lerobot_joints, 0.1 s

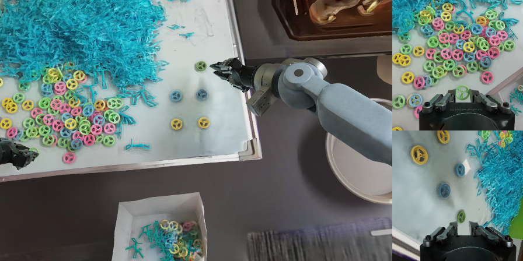R joints 16 51 -67 73 -11 8 -19, 691 -71 44, 53 53 -66, 46 46 76, 21. L joints 104 49 -27 -90 -106 12 23, 511 391 66, 28 -20 -94, -58 -82 0, 26. Camera 134 39 1158, 33 -4 -94, -11 -99 0
{"right_j1.pos": 15.9, "right_j2.pos": 51.3, "right_j3.pos": -67.1, "right_j4.pos": 72.8, "right_j5.pos": -11.0, "right_j6.pos": 8.2, "right_j7.pos": -18.8, "right_grip.pos": 21, "left_j1.pos": 104.2, "left_j2.pos": 49.4, "left_j3.pos": -26.7, "left_j4.pos": -90.4, "left_j5.pos": -105.9, "left_j6.pos": 11.9, "left_j7.pos": 23.3, "left_grip.pos": 25}

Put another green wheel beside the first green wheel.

{"right_j1.pos": 15.9, "right_j2.pos": 51.3, "right_j3.pos": -67.0, "right_j4.pos": 72.8, "right_j5.pos": -11.0, "right_j6.pos": 8.2, "right_j7.pos": -18.8, "right_grip.pos": 21, "left_j1.pos": 104.1, "left_j2.pos": 49.5, "left_j3.pos": -26.4, "left_j4.pos": -90.3, "left_j5.pos": -105.7, "left_j6.pos": 11.9, "left_j7.pos": 23.3, "left_grip.pos": 19}
